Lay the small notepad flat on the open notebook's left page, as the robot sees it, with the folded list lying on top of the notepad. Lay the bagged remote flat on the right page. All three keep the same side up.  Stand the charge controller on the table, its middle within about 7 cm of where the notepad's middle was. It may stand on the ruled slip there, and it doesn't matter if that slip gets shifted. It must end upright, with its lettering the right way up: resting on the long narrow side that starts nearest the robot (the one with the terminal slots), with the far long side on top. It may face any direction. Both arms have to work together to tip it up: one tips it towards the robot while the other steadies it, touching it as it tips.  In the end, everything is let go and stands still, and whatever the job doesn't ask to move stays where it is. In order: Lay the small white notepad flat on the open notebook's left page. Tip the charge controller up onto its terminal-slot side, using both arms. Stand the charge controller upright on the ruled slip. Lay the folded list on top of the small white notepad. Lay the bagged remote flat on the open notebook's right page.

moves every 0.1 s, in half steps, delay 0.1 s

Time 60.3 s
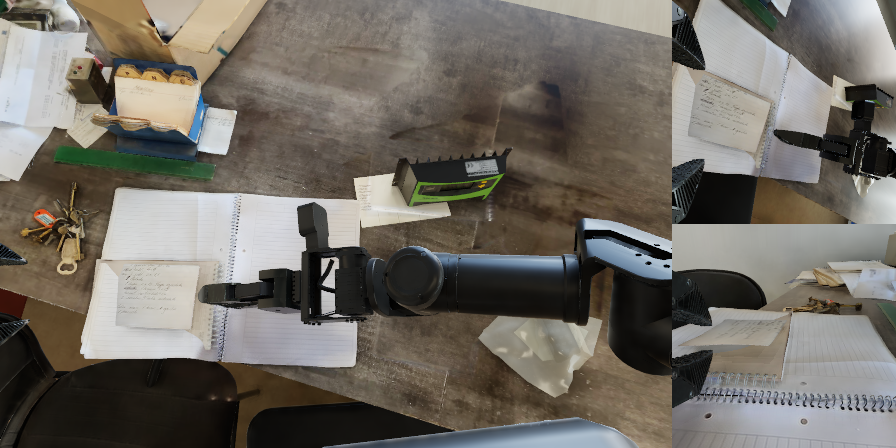C570 R448683286409542502542591506034e585622268 L400660283574564520526500403080e380575207

R528416501500500500540
R514446501500500502540
R506484502500500500525
R500502496500500498513
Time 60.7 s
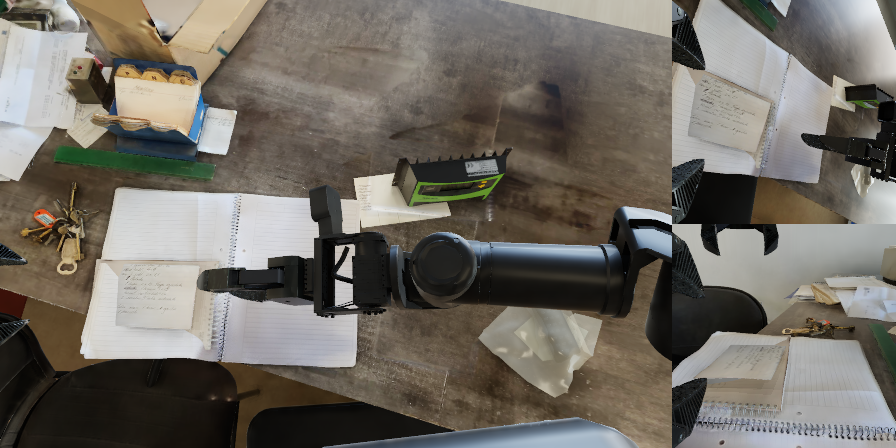C570 R452672286409542502542591506081e591619269 L400660283574564520526500403080e380575207

R500500496500500500505
R500500496
R500502496
R498502494
R498502494
R500502494
R500502494
R498502494
R498502494
R498502494
R510508494500498496500e506496502
R546524496507492486500e524480505
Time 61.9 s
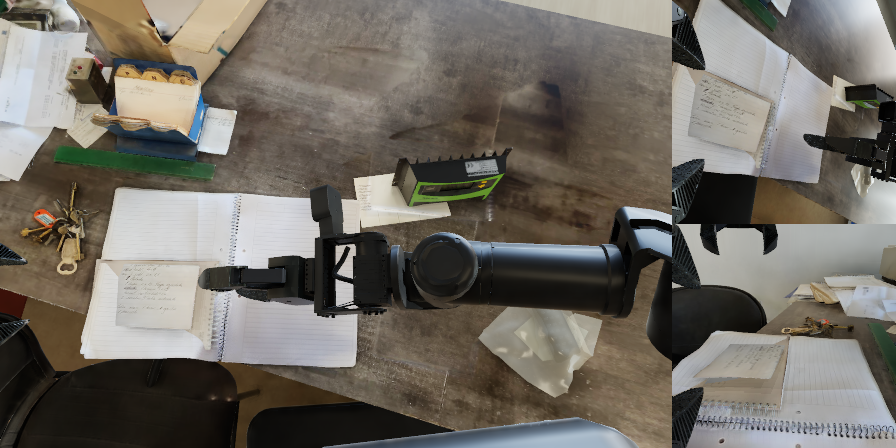C570 R452672286410543502543590506085e594617269 L400660283574564520526500403080e380575207

R598546502513486473500e552458506
R649560515518484461500e576436503
R697564521520484451500e592418494
R739558527521484443500e605404481
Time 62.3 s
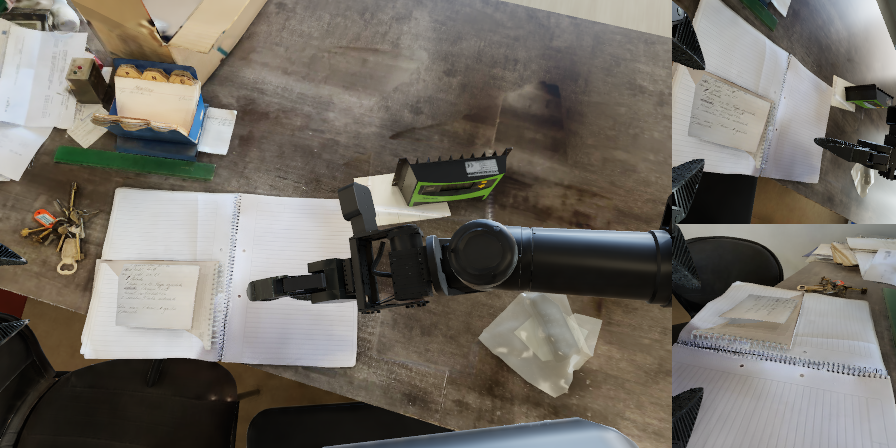C570 R480684286424565498563575522085e606607268 L400660283574564520526500403080e380575207

R769544526521486439500e610396461
R785524521519490439500e609396439
R786504505515494443500e604404417
R769486490512498447500e593420398
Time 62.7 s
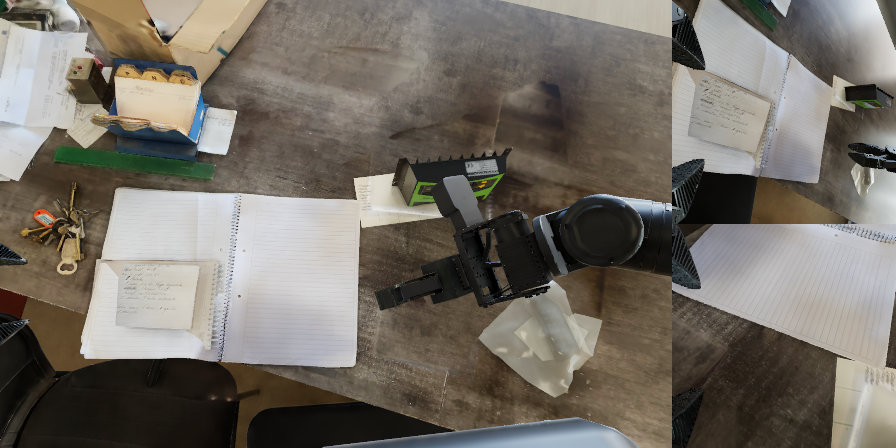C570 R537692287459591501585538537085e626589257 L400660283574564520526500403080e380575207

R739474475510500452500e577438389
R700468463510500460500e561456387
R658470459507502468500e545474394
R614474459505504476500e530490409
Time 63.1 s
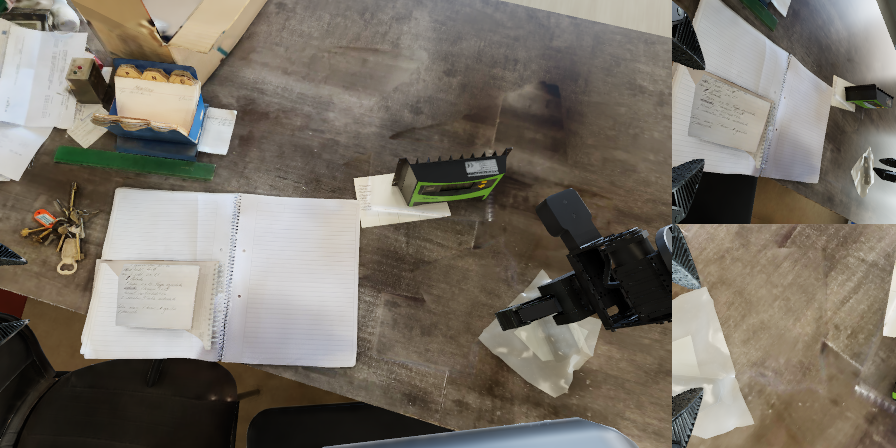C570 R580687279489599506592508539085e639579238 L400660283574564520526500403080e380575207

R578482467505502484500e519498431
R541490478502502492500e510500456
R517496487e503500484
R502500494
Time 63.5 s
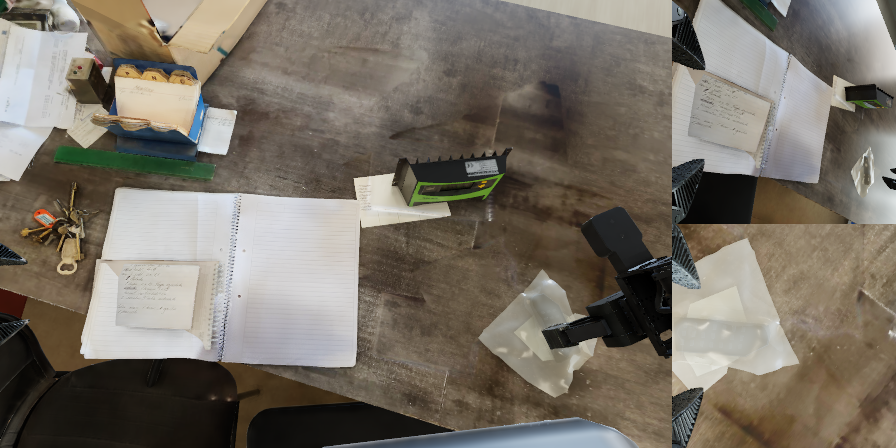C570 R591685275497600508593500538085e642578227 L400660283574564520526500403080e380575207

hold
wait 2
R500522498500502500500
R502546496500506500500
R503556488
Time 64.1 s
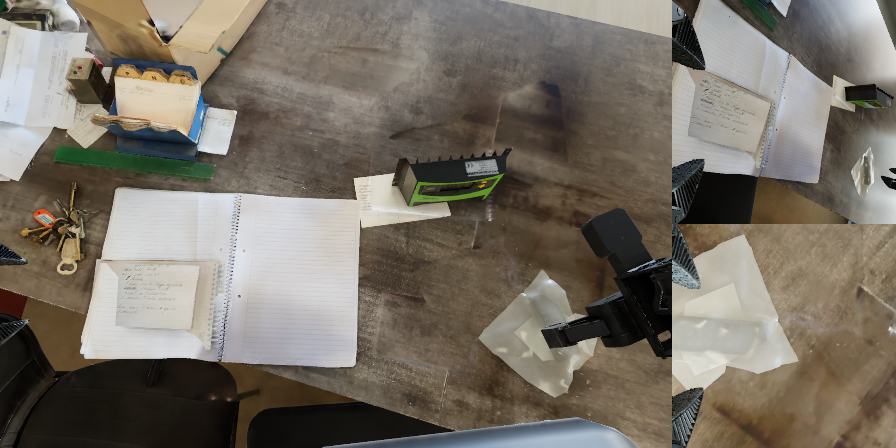C570 R591688276497599510593499536085e642578228 L400660283574564520526500403080e380575207

R501554488
R500542492496500500495
R500530492496500500495
R500520496498498500460
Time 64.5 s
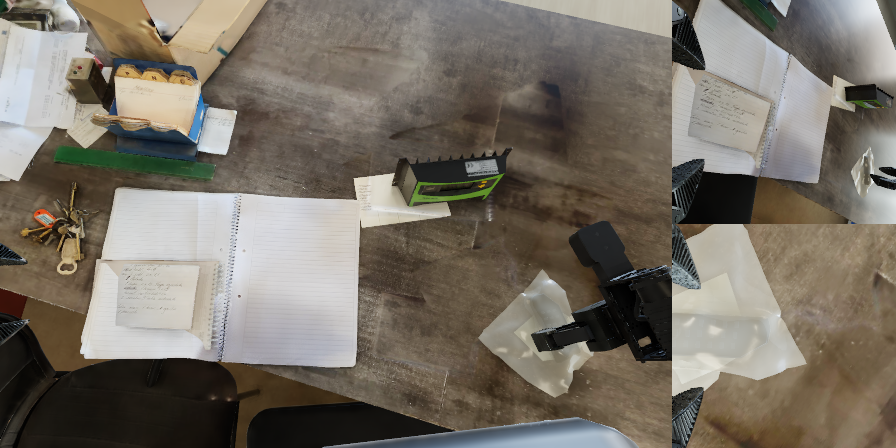C570 R591697275497600508594500535079e641580231 L400660283574564520526500403080e380575207

R500514494500498500460
R500504496500500500460
R500498494498500500460
R502486494498500500460
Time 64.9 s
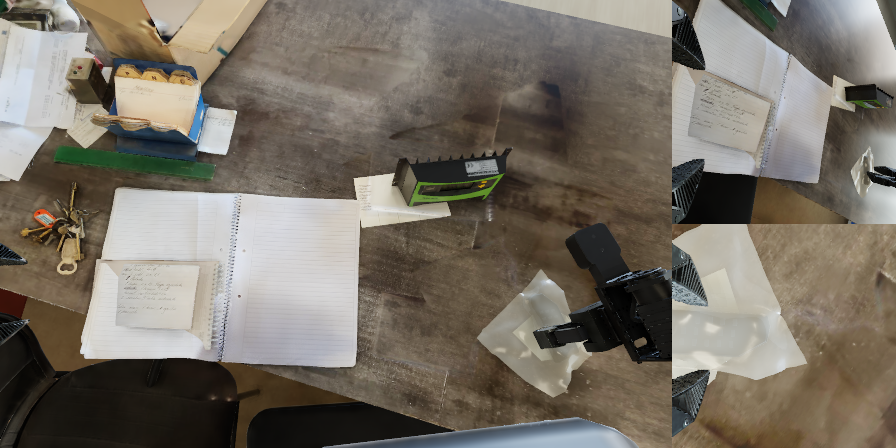C570 R591697275497600509593500536058e641580231 L400660283574564520526500403080e380575207

R502478494498500500460
R500456504
R500438506
R500456510
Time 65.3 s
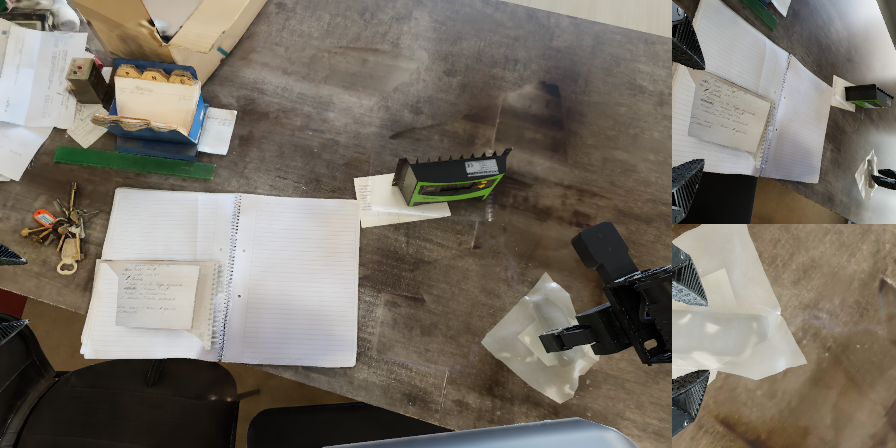C570 R591689274497600507593500536058e642579228 L400660283574564520526500403080e380575207

R502484510
hold
hold
hold
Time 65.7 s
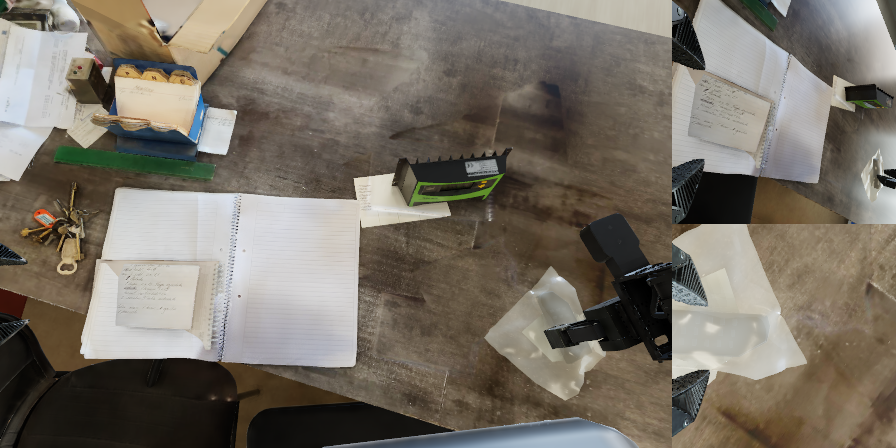C570 R591688274497600508593500536058e642578228 L400660283574564520526500403080e380575207

R488496503500502500490
R476494507
R457496512500504500490
R445498514500508500490
R440502509500506500490
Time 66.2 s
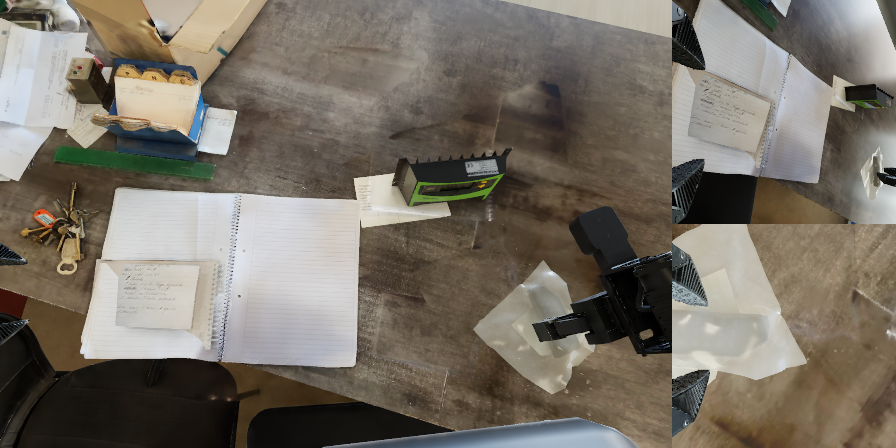C570 R582687278498600509595500530058e640579234 L400660283574564520526500403080e380575207

R442504505498504500490
R442504505498506500490
R442504507498506500490
R440504505498506500490
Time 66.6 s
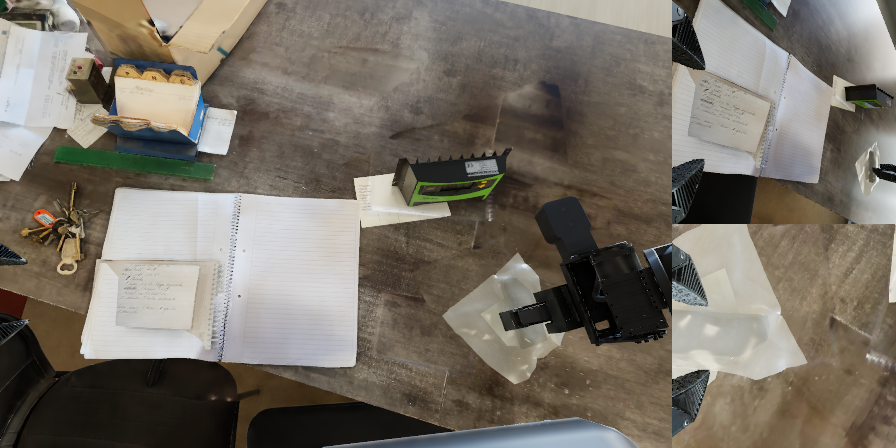C570 R572687280498600509597500525057e637580243 L400660283574564520526500403080e380575207

R440502509500506500490
R440502509500504502490
R440502509498504500490
R440502509498506500490
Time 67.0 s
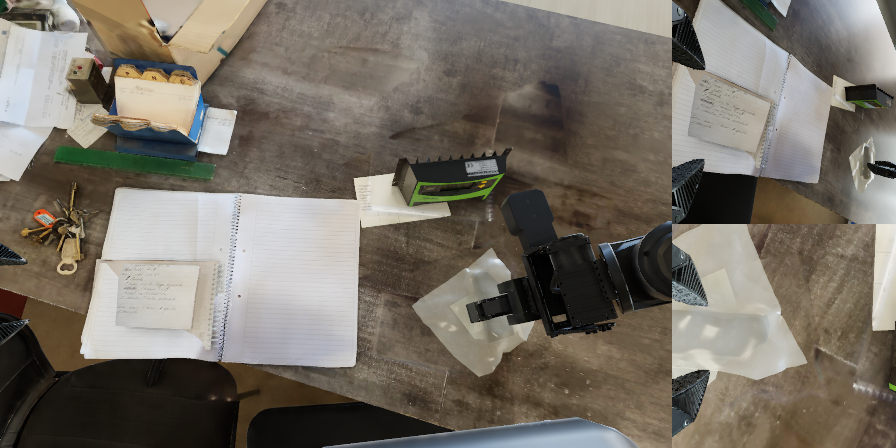C570 R559687283498600508598500519057e630582254 L400660283574564520526500403080e380575207

R437502511500506500490
R442504509500506500490
R440504509500506500490
R440502509498508500490
